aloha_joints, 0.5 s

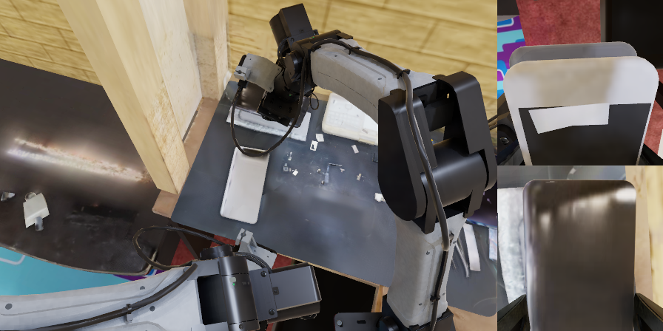R joints 20 120 89 -37 -8 -48, 445 -45 48, 29 25 -92, 91 -37 19, 71. L joints -80 74 49 -65 0 -56, 35 38 85, 0 0 -100, -41 -91 -1, 60. Camera 0 15 703, 42 -1 -91, -2 -100 0
[-1.397, 1.300, 0.855, -1.134, -0.003, -0.976, 0.61, 0.346, 2.100, 1.550, -0.646, -0.139, -0.844, 0.72]

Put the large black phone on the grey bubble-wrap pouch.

[-1.397, 1.300, 0.855, -1.134, -0.003, -0.976, 0.20, 0.340, 2.126, 1.524, -0.646, -0.201, -0.846, 0.31]
